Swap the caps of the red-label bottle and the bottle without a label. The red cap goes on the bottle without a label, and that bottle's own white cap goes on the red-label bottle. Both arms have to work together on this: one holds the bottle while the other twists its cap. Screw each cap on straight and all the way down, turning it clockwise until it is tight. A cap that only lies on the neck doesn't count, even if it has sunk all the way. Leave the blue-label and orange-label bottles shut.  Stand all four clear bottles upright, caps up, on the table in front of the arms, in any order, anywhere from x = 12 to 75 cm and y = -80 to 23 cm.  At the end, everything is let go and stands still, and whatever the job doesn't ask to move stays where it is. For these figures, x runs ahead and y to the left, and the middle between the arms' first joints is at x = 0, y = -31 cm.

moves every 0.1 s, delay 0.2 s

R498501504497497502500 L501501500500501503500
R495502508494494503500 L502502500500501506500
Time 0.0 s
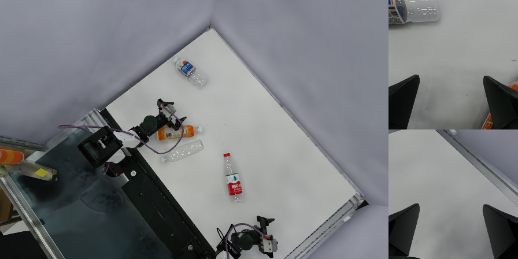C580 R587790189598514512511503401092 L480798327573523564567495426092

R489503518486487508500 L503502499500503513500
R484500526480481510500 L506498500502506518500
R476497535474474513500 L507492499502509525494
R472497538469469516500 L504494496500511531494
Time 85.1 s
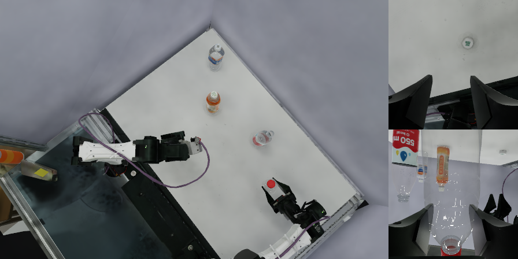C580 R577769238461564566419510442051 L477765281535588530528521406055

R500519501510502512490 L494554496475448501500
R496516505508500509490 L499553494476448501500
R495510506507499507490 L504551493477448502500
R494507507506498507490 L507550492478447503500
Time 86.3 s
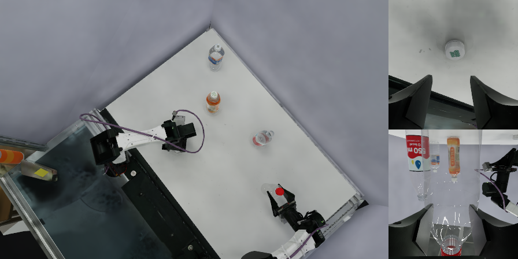C580 R583778234457549576413502450051 L475801279500600499600499491055

R498496501 L494505500499494503500
R498498500 L493505500499495503500
R498498500 L493504500499496503500
L494503500499497502500
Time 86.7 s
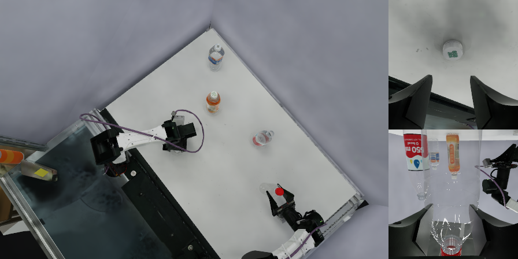C580 R582778234456547577413501450051 L476802279501600499600499495055

L497502500
hold
hold
hold
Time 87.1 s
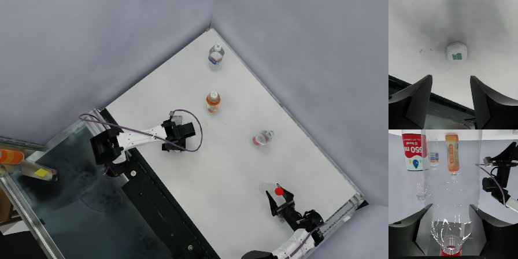C580 R582778234456547576414500450051 L475803279499600498600501499055

hold
hold
hold
hold
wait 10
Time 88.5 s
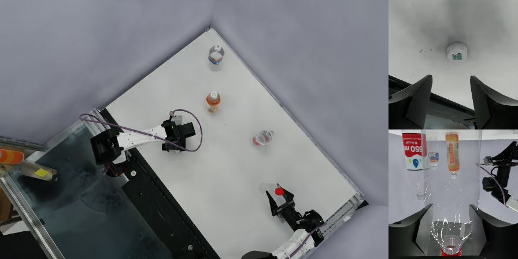C580 R582777234456547576413500450051 L475803279499600498600501499055

hold
R500503500 L502501500500501500500
R500504500 L504503500501502500500
R501507500 L506508501501503500500
R501509500501501499490 L508512501501504500500
R502510501 L509517500501504499500
R503511501 L508520500502504499500
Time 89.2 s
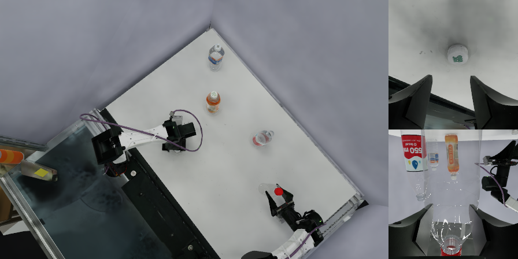C580 R581778234456547576413499450051 L475804279498600498600502498055

R505506502502501497514 L506520499502504498500
R505504502502501497500 L503520499502503499500
R504504502502501498508 L502516499502503499500
R504502502 L502512499502503499500
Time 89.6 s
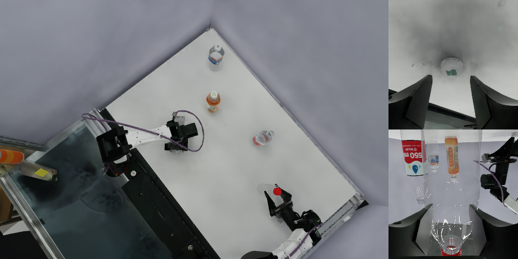C580 R581781233456547576413499450057 L477810279498600498600502497055

R504501502 L502507499502503499500
R503500501502501498504 L502503499502502499500
R503500501502500498533 L501502499
R503500501502500498532 L499502498
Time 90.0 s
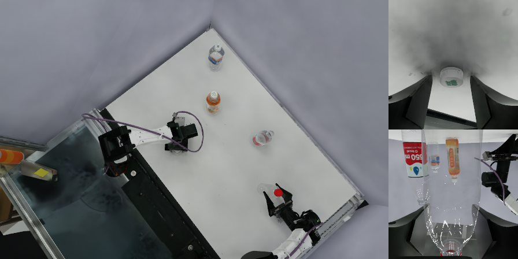C580 R581782234456548576413499451060 L477813279498600498600502497055

R506497497500500497521 L499502498
R509495493499500497500 L498501499
R516489482495500495500
R521483472492500493500
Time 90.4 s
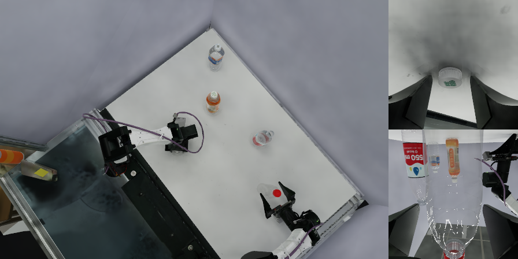C580 R581782233456548576413499451092 L477814279499600498600501496055

R525481461489500492500
R523485455486500494500
R514492462487498496500
R506498471489497498500
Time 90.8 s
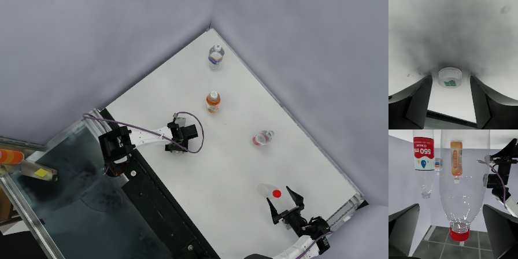C580 R588774227463555575412505453092 L477814279499600498600501496055

R499501481492494494500
R498499486495493489500
R498486488497490476500
R497471489498487464500
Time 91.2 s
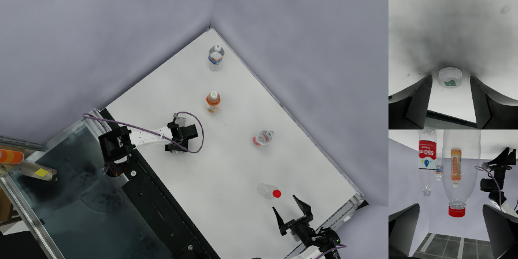C580 R590769220466563570413507451092 L477814279499600498600501496055

R490459493497484454500
R483454497495482448500
R473467505491480449500
R468482510486480450500
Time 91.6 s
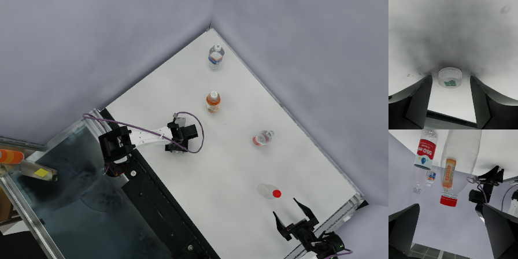C580 R588760217480573566423530443092 L477814279499600498600501496055

R470501516482481451500
R474512520480484450500
R483520528481486448500
R491524535483488446500
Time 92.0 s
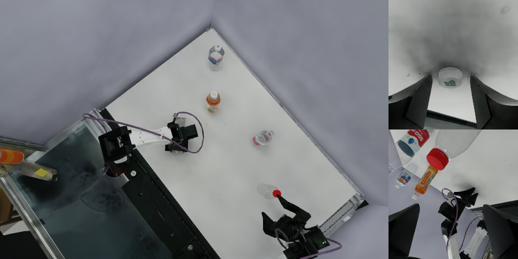C580 R570751221502583556457551425092 L477814279499600498600501496055

R503525547487491443500
R513525557491493441500
R520520570495496439500
R525512580499498438500
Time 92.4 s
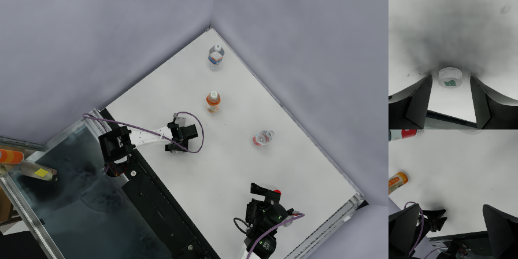C580 R554759231528585545497548412092 L477814279499600498600501496055

R528505589502501439500
R528507594503503441500
R528515590501508443500
R526517585500512445500
